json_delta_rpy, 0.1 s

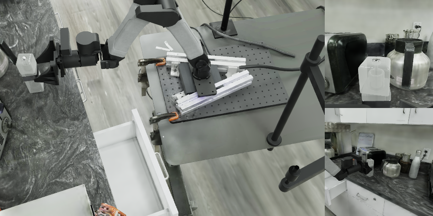R 562 -16 280, 100 -4 4, -4 -100 0, 74. Camera 321 874 1334, -11 -53 -84, -98 19 0

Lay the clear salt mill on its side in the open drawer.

{"arm": {"position": {"x": 2.6, "y": -0.5, "z": 0.4}}}
